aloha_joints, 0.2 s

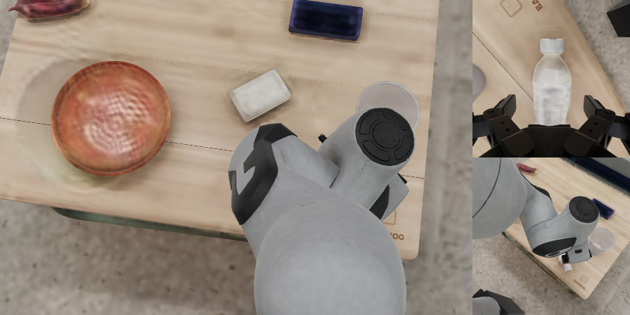R joints -5 1 -8 -156 16 158 54, 401 -90 87, 6 9 -99, -80 60 0, 85. Camera 158 17 1047, 27 4 -96, 14 -99 0
[-0.096, 0.016, -0.132, -2.717, 0.277, 2.763, 0.945, 1.00]

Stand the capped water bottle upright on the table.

[-0.087, 0.133, -0.098, -2.704, 0.408, 2.863, 0.850, 1.00]
